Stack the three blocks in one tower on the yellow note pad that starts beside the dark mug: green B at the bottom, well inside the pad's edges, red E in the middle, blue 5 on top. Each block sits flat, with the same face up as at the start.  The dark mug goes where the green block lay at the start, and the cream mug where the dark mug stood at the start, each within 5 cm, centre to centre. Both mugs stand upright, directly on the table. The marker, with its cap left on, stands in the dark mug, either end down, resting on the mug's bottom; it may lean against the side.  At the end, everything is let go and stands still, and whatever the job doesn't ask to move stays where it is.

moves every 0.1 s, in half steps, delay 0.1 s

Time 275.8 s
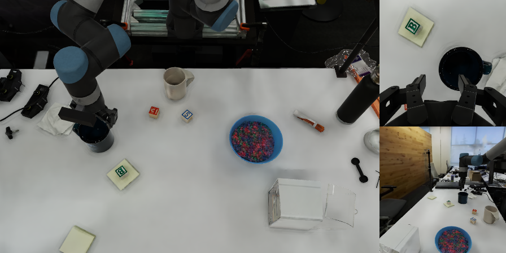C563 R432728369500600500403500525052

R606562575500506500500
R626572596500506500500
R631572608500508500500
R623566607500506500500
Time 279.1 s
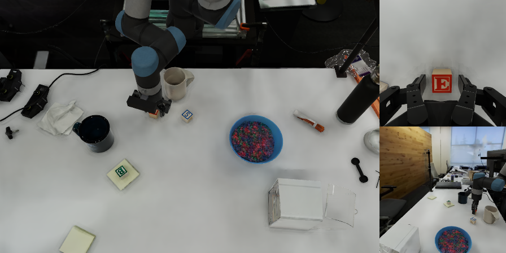C563 R467762398500600500405500532044

R500498500500500500463
R500496500500500500473
R500496500500500500473
R498484500500500500473
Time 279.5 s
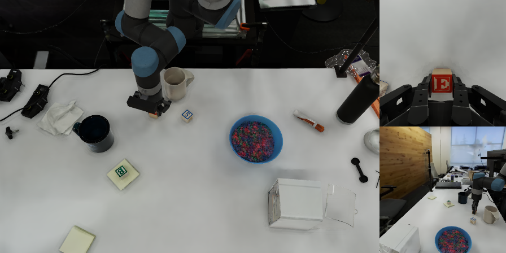C563 R467761398500600500405500532027

R498472500
R498462498
R498462498
R498470498
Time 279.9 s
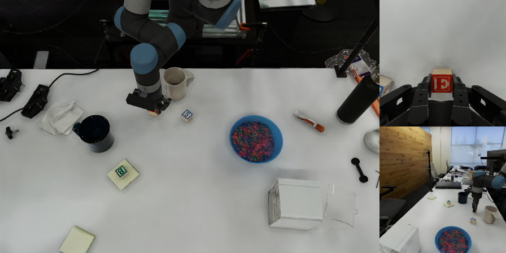C563 R467757398501600501405500532027

R498480498
R497492496
R497496496
R497496496
